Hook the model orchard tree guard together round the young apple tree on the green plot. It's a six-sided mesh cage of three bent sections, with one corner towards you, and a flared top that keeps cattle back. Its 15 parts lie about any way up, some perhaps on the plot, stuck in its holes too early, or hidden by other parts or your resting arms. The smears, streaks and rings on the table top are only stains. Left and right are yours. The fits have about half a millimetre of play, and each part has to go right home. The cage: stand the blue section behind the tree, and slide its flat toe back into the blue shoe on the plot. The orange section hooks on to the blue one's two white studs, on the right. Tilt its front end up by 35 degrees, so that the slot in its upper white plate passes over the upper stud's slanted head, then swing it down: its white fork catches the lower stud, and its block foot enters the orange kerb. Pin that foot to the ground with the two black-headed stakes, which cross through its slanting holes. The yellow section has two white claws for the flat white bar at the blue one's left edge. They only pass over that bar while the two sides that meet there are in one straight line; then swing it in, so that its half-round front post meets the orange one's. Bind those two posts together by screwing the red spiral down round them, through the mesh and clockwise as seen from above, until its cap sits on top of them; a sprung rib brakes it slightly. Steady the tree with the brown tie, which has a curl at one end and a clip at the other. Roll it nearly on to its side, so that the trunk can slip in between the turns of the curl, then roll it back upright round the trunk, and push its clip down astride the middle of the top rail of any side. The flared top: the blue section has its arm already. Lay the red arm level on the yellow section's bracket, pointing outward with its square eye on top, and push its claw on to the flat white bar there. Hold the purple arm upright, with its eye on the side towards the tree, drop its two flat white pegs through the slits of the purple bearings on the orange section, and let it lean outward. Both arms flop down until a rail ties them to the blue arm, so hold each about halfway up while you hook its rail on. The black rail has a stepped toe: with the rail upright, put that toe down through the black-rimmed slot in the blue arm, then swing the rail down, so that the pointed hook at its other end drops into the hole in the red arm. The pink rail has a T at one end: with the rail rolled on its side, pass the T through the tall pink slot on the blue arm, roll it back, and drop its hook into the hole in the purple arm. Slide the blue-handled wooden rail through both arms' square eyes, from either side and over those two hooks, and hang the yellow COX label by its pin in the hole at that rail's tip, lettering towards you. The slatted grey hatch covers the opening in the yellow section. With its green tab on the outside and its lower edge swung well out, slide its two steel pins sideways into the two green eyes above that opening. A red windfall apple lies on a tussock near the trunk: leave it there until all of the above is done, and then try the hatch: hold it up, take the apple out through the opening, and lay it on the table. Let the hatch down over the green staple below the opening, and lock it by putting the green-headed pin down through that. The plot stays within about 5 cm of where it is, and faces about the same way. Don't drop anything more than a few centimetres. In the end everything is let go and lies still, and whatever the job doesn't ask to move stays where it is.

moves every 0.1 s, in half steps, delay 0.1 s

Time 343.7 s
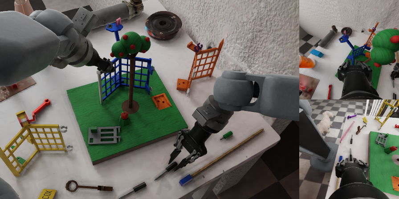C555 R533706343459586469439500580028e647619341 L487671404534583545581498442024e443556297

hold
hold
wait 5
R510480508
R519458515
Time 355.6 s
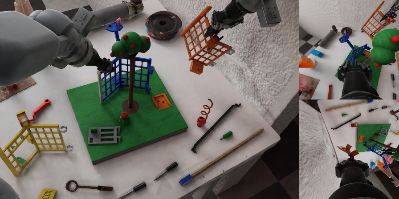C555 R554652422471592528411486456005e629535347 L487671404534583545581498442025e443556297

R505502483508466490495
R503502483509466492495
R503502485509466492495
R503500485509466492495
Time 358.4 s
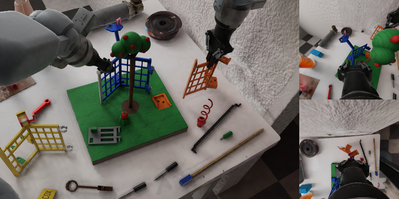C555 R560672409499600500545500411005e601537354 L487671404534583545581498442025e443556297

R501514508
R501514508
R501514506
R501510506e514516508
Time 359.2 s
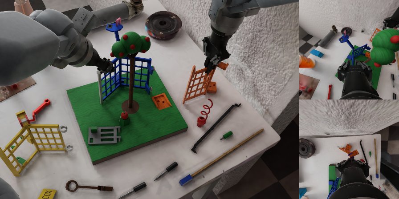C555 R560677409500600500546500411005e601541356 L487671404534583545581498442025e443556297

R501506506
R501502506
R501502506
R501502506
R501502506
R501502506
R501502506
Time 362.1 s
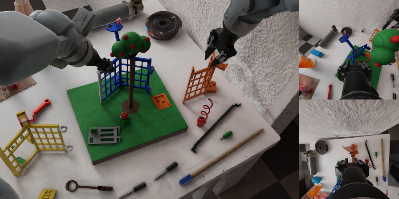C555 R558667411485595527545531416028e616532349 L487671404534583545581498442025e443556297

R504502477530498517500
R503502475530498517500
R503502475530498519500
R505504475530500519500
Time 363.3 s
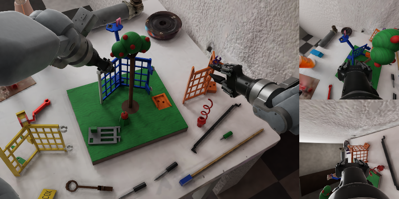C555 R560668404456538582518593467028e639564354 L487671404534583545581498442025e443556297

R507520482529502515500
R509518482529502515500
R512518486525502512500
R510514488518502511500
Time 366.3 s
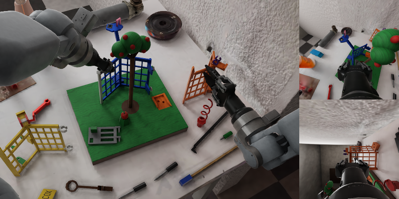C555 R557673410455499589499600501028e641599353 L487671404534583545581498442025e443556297

R496498503500500500472
R498498502500500500482
R498500502500500500489
R498500500500500500489
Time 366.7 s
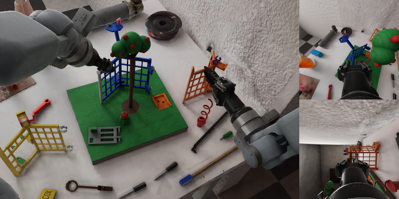C555 R557672411455499589500600501012e642596353 L487671404534583545581498442025e443556297

R498500500500500500489
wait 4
R500472500
R500446500
R480438491490494500490
R459448479481486497490
R443458468477480496490
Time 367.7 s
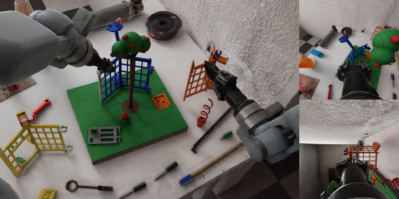C555 R553664409451507587502600493012e643588353 L487671404534583545581498442025e443556297

R439472465473478497490e482406513
R437476465473478497490e468402516
R433474466475476495490
R435476465473476495490
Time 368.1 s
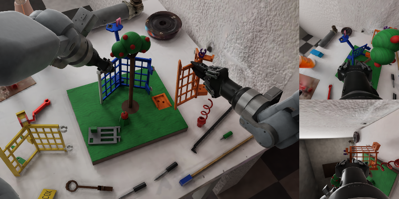C555 R541661402439526575508596473012e641571355 L487671404534583545581498442025e443556297

R435476465473476497490
R459480479486486499490e474444501
R466482484487490498490e470448502
R461492477483486495490
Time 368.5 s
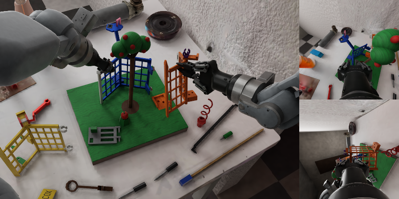C555 R530658396431539561515590459012e638558354 L487671404534583545581498442025e443556297

R458482479486486499490
R478486490494492499490
R480488493494494499490
R480492490492492499490
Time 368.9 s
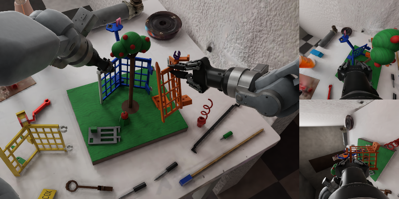C555 R526657394429544554519587454012e635553354 L487671404534583545581498442025e443556297

R478488492492492499490
R483490495494494499490e486478499
R483490497496496501490e486482499
R489494496496496499490
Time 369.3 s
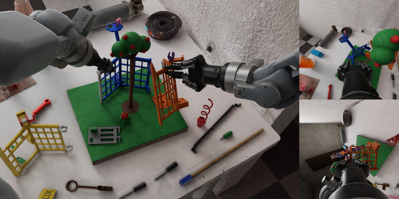C555 R522656392426547549521584450012e634550353 L487671404534583545581498442025e443556297

R491496496496496499490
R489492496498496500490
R487494496496496501490
R491494498
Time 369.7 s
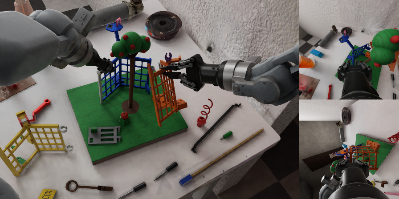C555 R520656391426550545523582448012e633549353 L487671404534583545581498442025e443556297

R496492503
R498496500
hold
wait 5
L500500500500500500475
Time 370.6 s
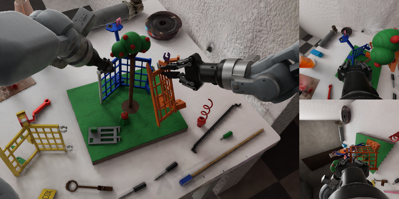C555 R520655391425549545523582448012e633548353 L487671404534583545581498442025e443556297

L500500500500500500475
L500500500500500500485
L498502502
L500502502
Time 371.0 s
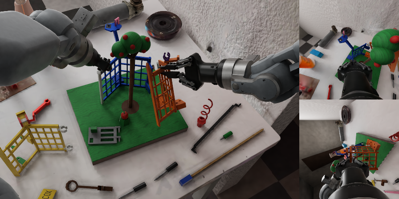C555 R520655391425549545523582448012e633548353 L487671404534583544581498442005e443556297

hold
L500500500
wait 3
R496498499
R491496498
R491494496
R491496494498500498490
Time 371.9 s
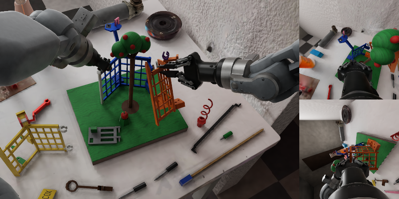C555 R519654391425549545523582448012e632548353 L487671404534583545581498442005e443556297

R493498493
R495500495
R499502496
R502504498
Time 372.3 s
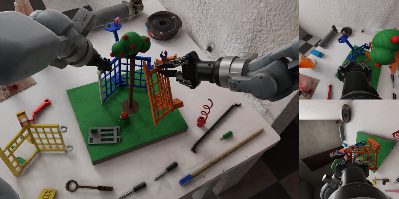C555 R518654390425550544523582447012e632548353 L487671404534583545581498442005e443556297

R502504498
R502504498
R502504498
R502504498
hold
hold
R500504498
R497504496
R500502498
R498500498
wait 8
R498500500
R494500501
R494498501
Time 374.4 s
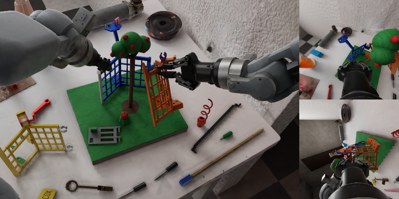C555 R517654389425550544523581447012e631548353 L487671404534583545581498442005e443556297

R496496501
hold
R500498498
R497500496
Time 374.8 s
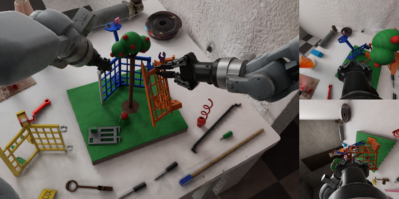C555 R517654389426550544523582447012e631548354 L487671404534583545581498442005e443556297

hold
R496500499
R496500501
R496498501
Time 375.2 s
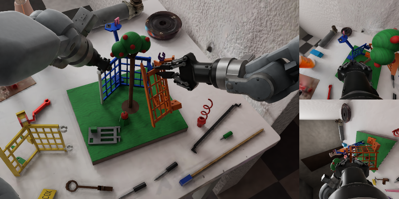C555 R516654389426550544523582447012e630548354 L487671404534583545581498442005e443556297

R496498501
hold
R498500498
hold
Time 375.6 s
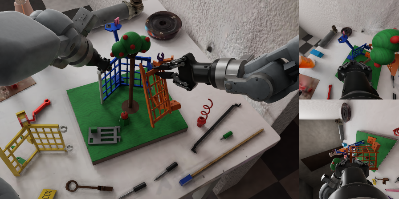C555 R516654389426550544523582447012e630548354 L487671404534583545581498442005e443556297

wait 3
R498498498
R495498497
R493498495
R491498496
R493498495
R497498496
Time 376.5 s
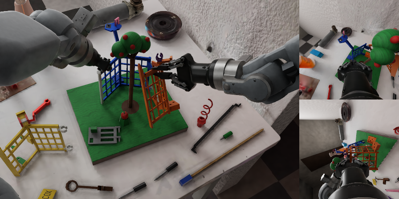C555 R515654389426550544523582447012e629549355 L487671404534583545581498442005e443556297

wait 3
R501504494509500502490
R504508489518500507490
R505518485518500509490
R506518487518500509490
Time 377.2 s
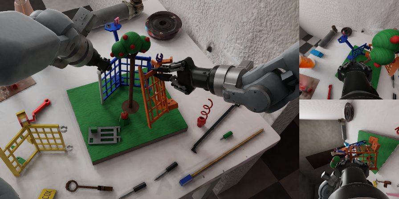C555 R515655388424542550519588456012e628552356 L487671404534583544581498442005e443556297

R504514491509498504490
R502512491509498502490
R503512493511500504490
R502514491511500504490
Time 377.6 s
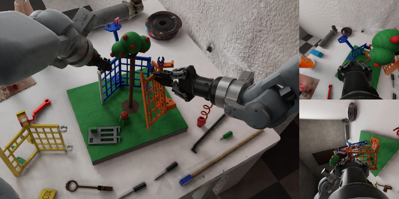C555 R515656386422534553516592464012e626558359 L487671404534583544581498442005e443556297

R503514493511500504490e470518514
R503514493511500506490e464518515
R502516491513498504490
R503512493508498501490
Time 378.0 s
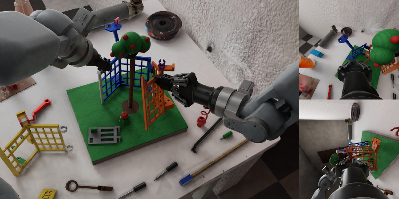C555 R516658385421526556512595473012e621563361 L487671404534583544581498442005e443556297

R501508496
R500506498
R500506498
R502504498
R502504498
R500504498
R500504498
R500504498
R500504498
R500504498
R502504498
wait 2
R502504500
R502504500
R502504500
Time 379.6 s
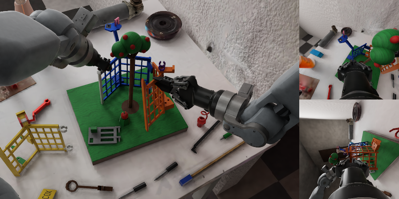C555 R516659385421526555512596473012e620564361 L487671404534583544581498442005e443556297

Re488492500
Re488490500
hold
hold
hold
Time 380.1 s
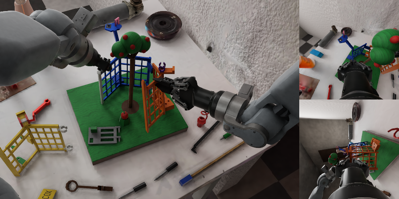C555 R516660385421526555513595473012e619564362 L487671404534583544581498442005e443556297

R502502500504500501490
R502504498509500504490
R501508496511500506490
R501510496511500506490e471526509
R501510496511500506490e469524508
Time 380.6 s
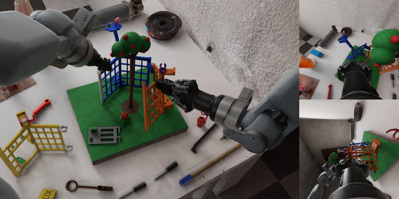C555 R517661384420519557509598480012e617568363 L487671404534583544581498442005e443556297

R501510496513498504490
R502508498509498502490
R500504500
hold
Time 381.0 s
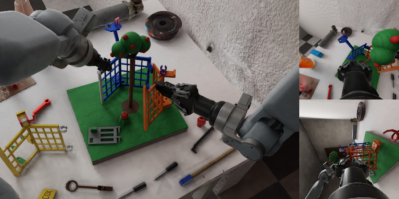C555 R517662384419514557507599485012e614572364 L487671404534583544581498442005e443556297

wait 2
L500500500500500500514
L500500500500500500513
L500502500500500500510
hold
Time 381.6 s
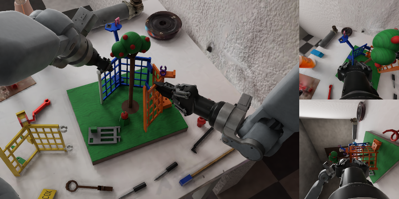C555 R517662384419514557507599485012e613572364 L487671404533583545582499442016e443556297

hold
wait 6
R500502500500502500490
R498506500500504502490
R498504498
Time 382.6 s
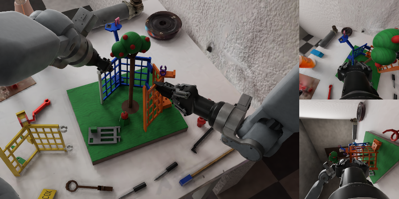C555 R517662384420513558506599486012e613573364 L486671404533583545582499442016e443556297

hold
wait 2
R500504500
R500506498502500500490
R502506498504500501490
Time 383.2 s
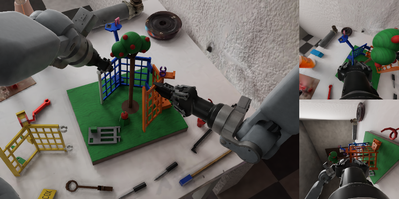C555 R517663384420512559506599487012e613575364 L487671404533583545581498442016e443556297

R502506498
R502504500
R502504502
R504504501
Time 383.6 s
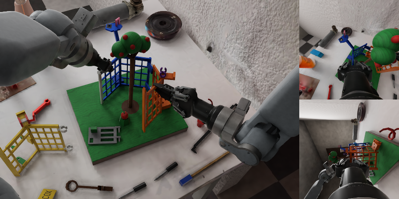C555 R517663384420511559505599488012e613577364 L487671404533583545581498442016e443556297

R504504501
R500504498502500500490
R495504497
R493502497
R495500497e506508499
R498502498502500502490e508512499
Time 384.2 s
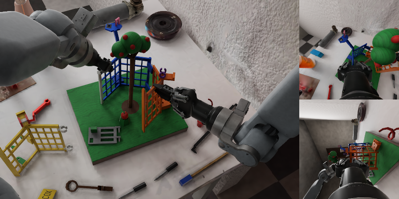C555 R516664384420510559505599489012e613578364 L487671404533583545581498442016e443556297

R502502498
R504504497505500503490
R504506499507500503490
R504506499509500504490
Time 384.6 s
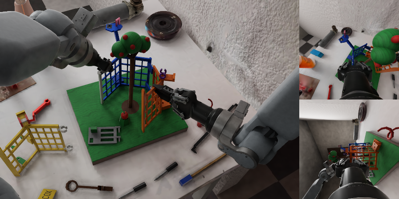C555 R517664383420507560503600492012e613581364 L487671404533583545581498442016e443556297

R502508500511500504490
R502510500511500504490
R502514498511500504490
R502514498506500501490
